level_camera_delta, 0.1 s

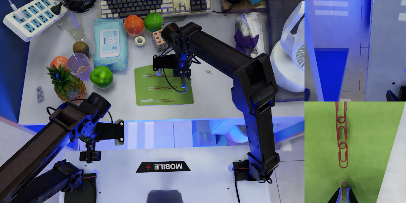R 99 853 396, 1 100 -1, -2 1 100, 7. L -189 795 145, -1 100 0, 3 0 -100, 87. Camera 871, -1 95 32, 100 1 0

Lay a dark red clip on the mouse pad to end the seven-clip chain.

R500500500500500500513 L500500500500500500501
